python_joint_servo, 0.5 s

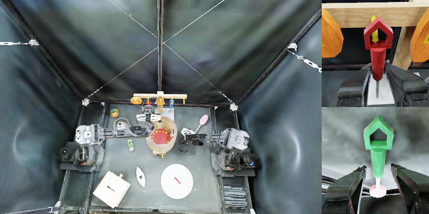R joints -21 10 43 -34 53 -52, 188 -265 18, 38 -32 -87, 57 82 -5, 38. L joints 14 18 6 75 70 -111, 299 65 218, 94 1 -35, 2 -100 1, 16. Camera -204 -17 1252, 44 0 -90, 3 -100 1
right.servo_j([-0.374, 0.176, 0.743, -0.601, 0.927, -0.904])
right.gripper.move(0.038)
left.servo_j([0.244, 0.314, 0.100, 1.317, 1.227, -1.936])
left.gripper.move(0.016)

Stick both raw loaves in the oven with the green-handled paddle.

left.servo_j([0.257, 0.310, 0.104, 1.321, 1.223, -1.928])
left.gripper.move(0.000)
